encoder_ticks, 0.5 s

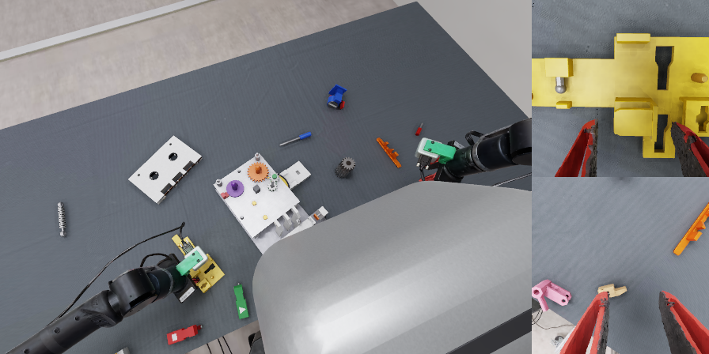R joints 35 81 -27 -15 -73 19, 236 -390 178, 24 9 -97, 61 -79 8, 31. L joints -8 116 -41 36 67 -6, 271 253 32, 8 -24 -97, -95 -31 -1, 46. Camera 169 76 773, 34 -15 -93, -40 -91 0
2445,2971,1742,1878,1215,2259,31,1955,3366,1577,2456,2807,1979,46

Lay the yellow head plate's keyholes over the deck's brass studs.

2445,2971,1742,1878,1215,2259,32,1966,3380,1565,2468,2806,1973,1
